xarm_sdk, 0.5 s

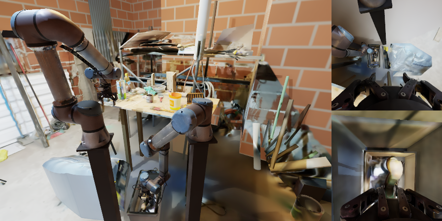R 207 60 123, 4 -1 -100, 19 98 -1, 32. L 377 311 1002, 0 0 -100, 19 98 0, 87. Camera -806 -23 1443, 92 -9 -39, -10 -100 -1
right.set_servo_cartesian([206.5, 60.2, 122.9, -179.7, 2.6, 169.1])
right.set_gripper_position(308)
left.set_servo_cartesian([377.2, 310.5, 1001.8, 179.9, 0.2, 169.0])
left.set_gripper_position(846)

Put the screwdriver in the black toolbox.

right.set_servo_cartesian([205.7, 59.9, 97.7, -179.7, 0.5, 169.1])
right.set_gripper_position(0)
left.set_servo_cartesian([377.3, 310.5, 1001.9, 179.9, 0.1, 169.0])
left.set_gripper_position(841)
